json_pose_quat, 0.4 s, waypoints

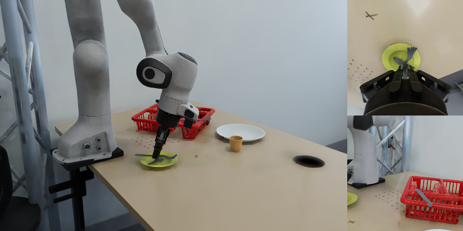R 115 -212 44, -23 20 -95, -68 -74 1, 11. Camera -446 -1062 480, 57 77 -29, 80 -60 0
{"arm": {"position": [0.115, -0.212, 0.044], "rotation": [0.052, -0.921, 0.359, 0.143], "gripper": 0.011}}

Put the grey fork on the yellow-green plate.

{"arm": {"position": [0.115, -0.216, 0.040], "rotation": [0.055, -0.920, 0.360, 0.145], "gripper": 0.000}}
